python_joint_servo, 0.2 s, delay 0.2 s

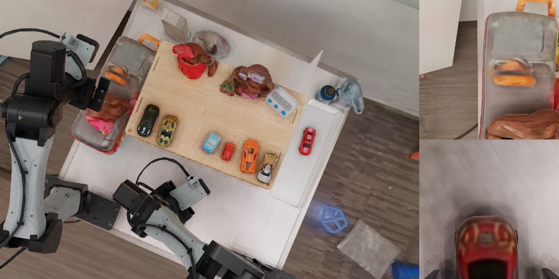R joints 78 101 54 -50 17 110, 100 6 18, 26 -17 -95, -52 -85 1, 49. L joints 13 77 97 -84 7 12, 274 272 313, 46 -2 -89, -1 -100 1, 98. Camera 181 -43 1567, 5 2 -100, 38 -93 0
right.servo_j([1.354, 1.755, 0.936, -0.869, 0.291, 1.927])
right.gripper.move(0.049)
left.servo_j([0.224, 1.338, 1.697, -1.463, 0.120, 0.207])
left.gripper.move(0.098)

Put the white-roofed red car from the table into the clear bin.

right.servo_j([1.353, 1.758, 0.940, -0.869, 0.291, 1.927])
right.gripper.move(0.046)
